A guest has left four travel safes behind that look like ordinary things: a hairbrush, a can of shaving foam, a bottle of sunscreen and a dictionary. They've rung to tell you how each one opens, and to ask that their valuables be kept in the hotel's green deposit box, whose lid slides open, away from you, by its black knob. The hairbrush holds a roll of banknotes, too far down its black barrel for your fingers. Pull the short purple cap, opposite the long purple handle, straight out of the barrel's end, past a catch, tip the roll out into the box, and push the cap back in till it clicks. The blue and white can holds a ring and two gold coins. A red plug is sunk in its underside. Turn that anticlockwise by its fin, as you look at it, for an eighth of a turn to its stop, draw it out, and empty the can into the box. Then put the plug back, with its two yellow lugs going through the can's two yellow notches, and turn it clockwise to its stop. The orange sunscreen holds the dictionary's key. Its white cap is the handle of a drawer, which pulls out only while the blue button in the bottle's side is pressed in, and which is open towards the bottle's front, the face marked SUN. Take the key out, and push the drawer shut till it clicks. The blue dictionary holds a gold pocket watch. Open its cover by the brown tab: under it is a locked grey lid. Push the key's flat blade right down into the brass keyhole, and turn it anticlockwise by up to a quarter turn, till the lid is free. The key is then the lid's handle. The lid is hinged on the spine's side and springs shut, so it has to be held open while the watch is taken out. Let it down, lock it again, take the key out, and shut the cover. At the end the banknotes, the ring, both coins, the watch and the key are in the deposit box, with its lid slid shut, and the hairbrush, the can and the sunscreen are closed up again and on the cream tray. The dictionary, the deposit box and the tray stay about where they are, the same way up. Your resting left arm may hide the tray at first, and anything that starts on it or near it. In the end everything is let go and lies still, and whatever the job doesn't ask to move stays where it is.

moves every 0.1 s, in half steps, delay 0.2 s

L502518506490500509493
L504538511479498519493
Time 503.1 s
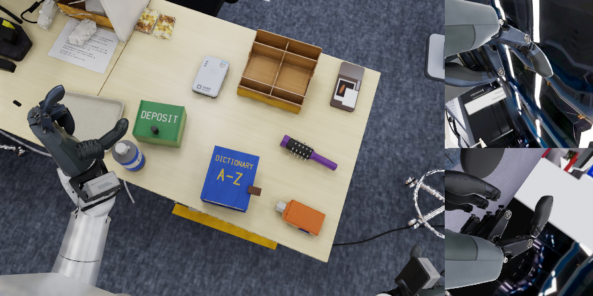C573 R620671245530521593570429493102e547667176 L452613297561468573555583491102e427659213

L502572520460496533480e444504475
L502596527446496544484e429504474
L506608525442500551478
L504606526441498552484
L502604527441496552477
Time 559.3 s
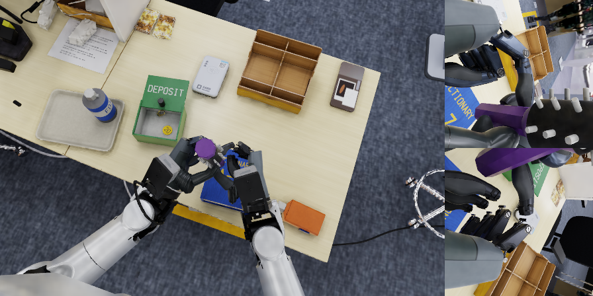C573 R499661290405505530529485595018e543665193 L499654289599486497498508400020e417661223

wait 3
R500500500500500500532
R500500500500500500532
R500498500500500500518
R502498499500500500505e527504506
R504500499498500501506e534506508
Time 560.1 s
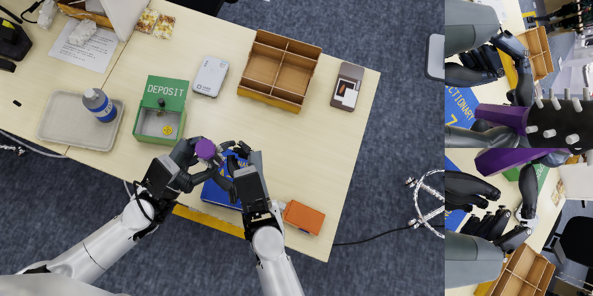C573 R499661290405505530529485595035e544665193 L499655289599486497498509400020e416661223

R508504500499500498506 Le491500511
R510500497500500500513 L492498502501500504490e481500514
R513498494500500500512 L485498505502500508490
R511500495499500498513e532504501 L460502512503498516490
R509504495498500499509e533504505 L439506519505496524490
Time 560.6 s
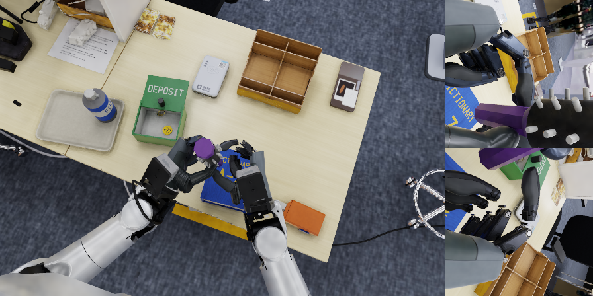C573 R501661289405505530529485595044e548666194 L498655289599487497498509400020e413661225

R505502496499498496506 L438514517509494535490
R504500499499498496500 L447518512509492543490
R498500499497498497500 L455520510511492549490
R494500500496498495500 L459522508511492551490
R491500499498496492500e522498512 L464524505510492553490
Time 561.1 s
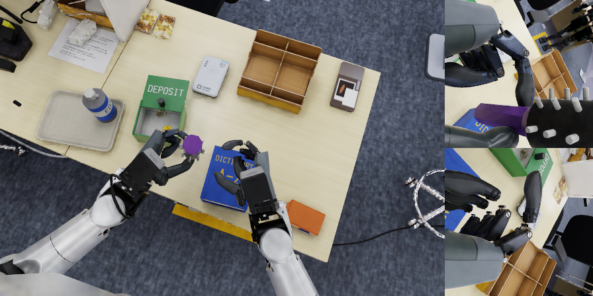C573 R503661289405508529528485595051e553666194 L487657293599512501499514401020e402661226

R494500500498496492500e526498515 L468524504511492555490
R497502503497496490500 L468522504513494555490
R494500502497496490500 L468520506513494555490
R492500500496496489500 L469520507513492555490
R490500501496496489500 L471518507514492552490e504502499
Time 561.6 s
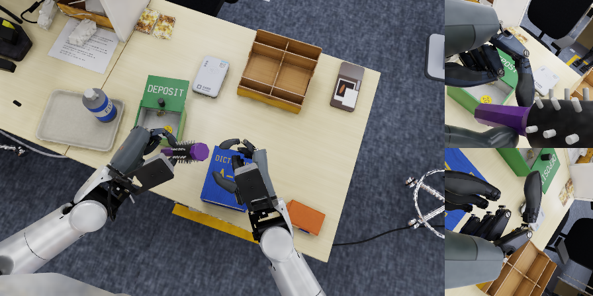C573 R501661289405516526524486596051e556666197 L476664295577562513496525403019e391658230

R490500501496496489500 L472518504512494553490e514506490
R492500500495496491500 L473520502509492550490
R496500499496496495500e519496513 L482512503508494533490
R495500497e518496511 L490508501504496520490
L498504499501498510490e519506480
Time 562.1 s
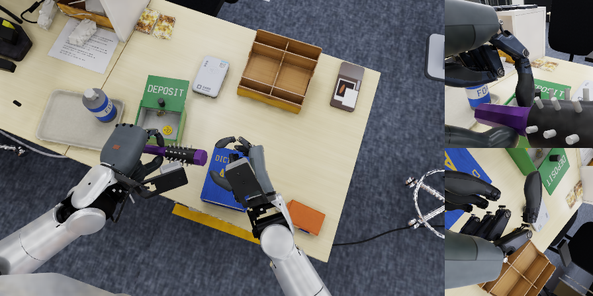C573 R500661290406525523520487597051e557665199 L468669297538589526488532406019e392658230

Le510504486
L503498497
hold
L503500497
L503500497
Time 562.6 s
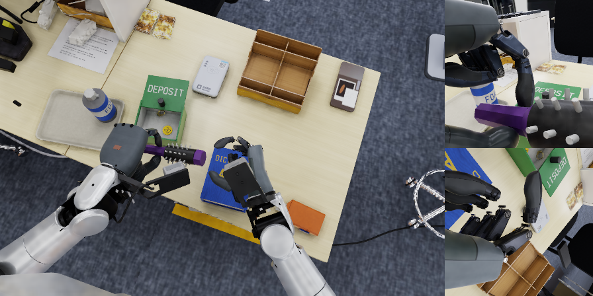C573 R499661290406526522519487597051e559665200 L467670298531591528487533406019e395659228

hold
hold
hold
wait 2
R490502501501502498500
R480504502500506494500
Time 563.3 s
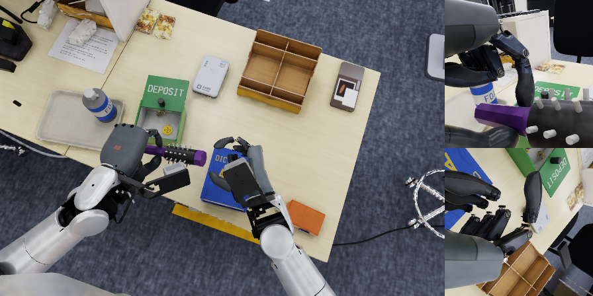C573 R499661290406526522519487597051e559665201 L467670297532591527487532406019e395659228

R466508506499506496500
R459510508499504498500
R464508505
R476504503
R489502504500500500460e502496512
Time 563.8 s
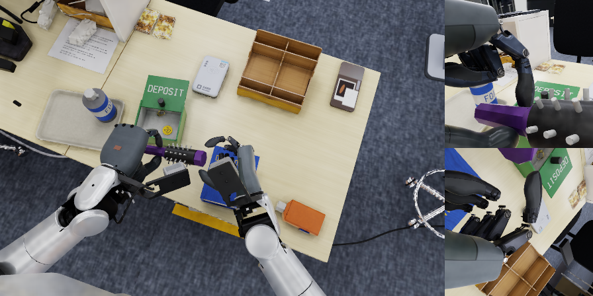C573 R494663291408529525522486596051e555664202 L467670297532591527487532406019e395659228

R494500502500498500460e507496510
R503500503499500498466
R502502501500500500474
R502502501500500500474
R502502501500500500474
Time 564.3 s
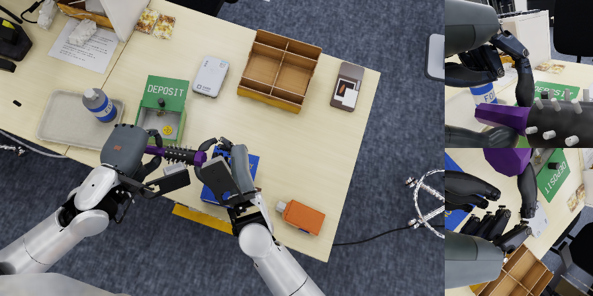C573 R491663291408529525522486597032e554664204 L467670297532591527487532406019e395659228

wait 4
R504500501 L496502501
R510498499 L492504502
R518496497 L485506505e508504472
R521492494 L478506505e512504463
R514494491 L485506500
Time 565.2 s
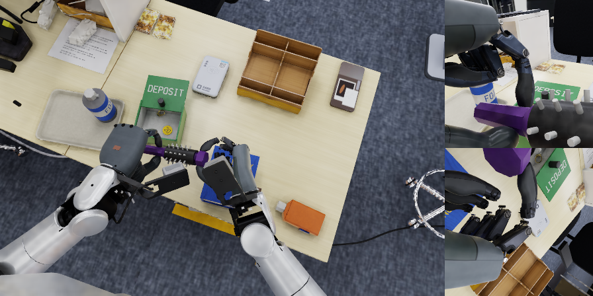C573 R492663291408529525522486597032e555664203 L466670298532591527487533406019e395659227

R508496493 L490504501
R501498496 L496502501e514502483
R499498496 Le514502483
R497498497
R497498497
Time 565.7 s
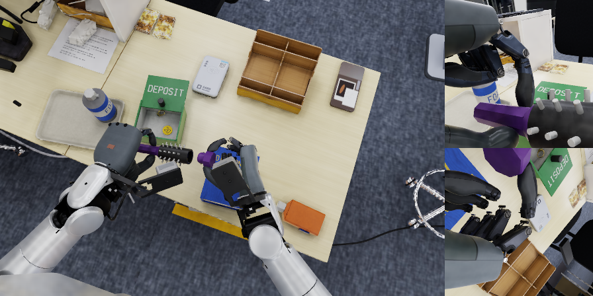C573 R496662291408529525522486597032e557664202 L463671298532591527487533406019e396659222

R497498497
R497498497
R497498497
hold
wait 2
L483506512499494502490
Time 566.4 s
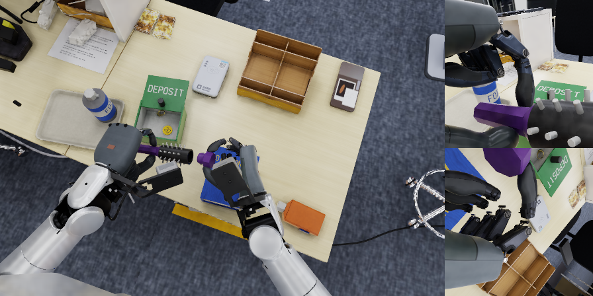C573 R495662290408529525522486597032e557664202 L463671298532591527487532406019e398660221

L463512524495486506490
L431524546491474513490e527504492
L408532562489466520490e539508497
L399534566487460519490
L398532571489460518490
L412524569491472524490e531504541
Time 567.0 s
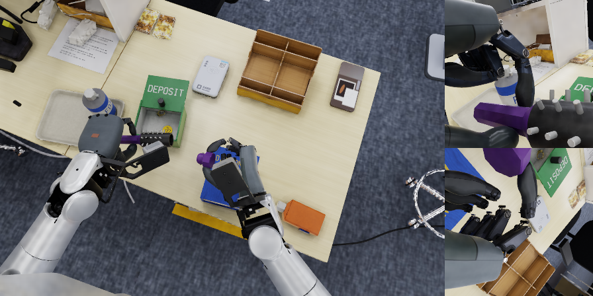C573 R495662290408529525522486597032e557664202 L448677308516595526503525403019e402660221

L428518564490482528490e533502546
L463502555493502531490
L484488549495522539490
L498482547498532547490
L503480545498536549490e472480571
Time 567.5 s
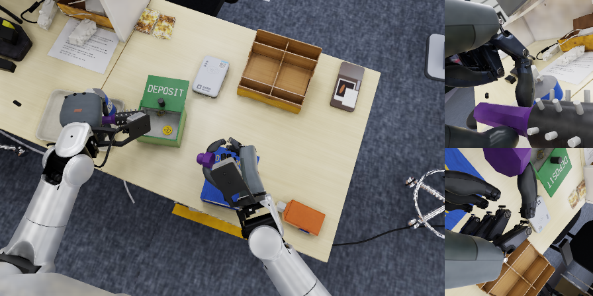C573 R495662290408529525522486597032e557664202 L430683322488598518510519402019e405660233

L513480542502536547490e471474570
L517482541506536546490
L521484535509536550490
L523484533511534549490
L529488527514534546490e476458566
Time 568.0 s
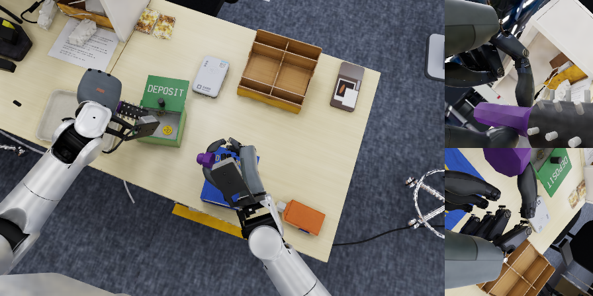C573 R495662290408529525522486597032e557664202 L433680332455585527471515405019e397654250

L530490524517534543490e478456563
L521490521514524533490
L513490515511516522490
L504494507505508511490
L499498504e493488512
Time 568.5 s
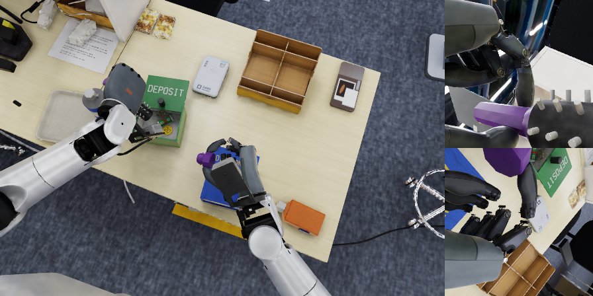C573 R495662290408529525522486597032e557664202 L440678337439562550443509418019e394647262

L497498503e495490510
L497494505
L497496503
L499496502
hold
